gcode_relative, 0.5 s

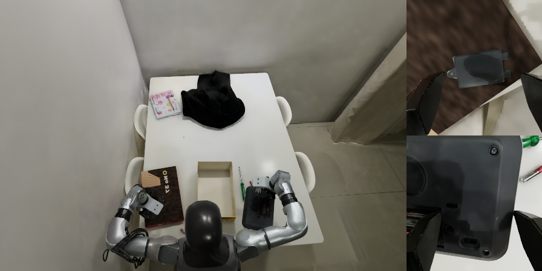R 235 -278 137, -6 24 -97, 96 -24 -12, 67. L 204 248 78, -12 -19 -97, -86 52 0, 73. Camera -94 23 1164, 54 -3 -84, -4 -100 1

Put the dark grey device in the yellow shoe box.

T1 G91 G1 X22.7 Y52.8 Z7.4 A-0.2 B0.3 C1.3 S39.7
T2 G91 G1 X0.0 Y0.0 Z0.0 A0.0 B0.0 C0.0 S74.3
